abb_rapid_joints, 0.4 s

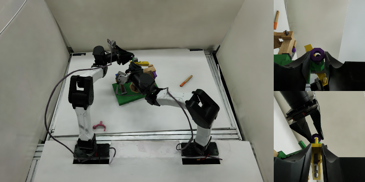R joints 51 105 67 43 17 -67, 405 71 286, 83 56 8, 17 -39 91, 18. L joints -8 123 86 39 61 -94, 494 73 266, 37 -93 2, 3 3 100, 28. Camera -191 23 964, 53 2 -85, -1 -100 -3
T_ROB_R: MoveAbsJ [50.7,105.3,66.9,43.3,17.1,-66.5], vmax, fine, tool0;
T_ROB_R: g_MoveTo 17.9;
T_ROB_L: MoveAbsJ [-7.9,123.1,86.1,38.6,61.3,-94.1], vmax, fine, tool0;
T_ROB_L: g_MoveTo 27.9;

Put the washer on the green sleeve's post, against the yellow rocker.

T_ROB_R: g_MoveTo 0.0;
T_ROB_L: MoveAbsJ [-8.3,121.9,84.4,39.8,60.6,-94.0], vmax, fine, tool0;
T_ROB_L: g_MoveTo 0.0;
